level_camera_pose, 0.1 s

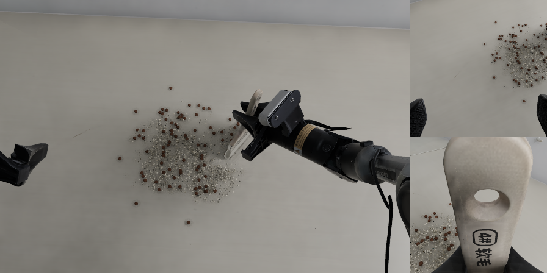R 72 696 398, -74 32 59, 63 0 78, 19. L -285 531 259, 27 74 61, 91 0 -41, 98. Camera 835, 0 90 44, 100 0 0
R518674349426532559563500578019 L429633315527574561591500459098

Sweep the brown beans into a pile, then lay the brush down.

R513676354428534560564501577000 L429633315527574561591500459099
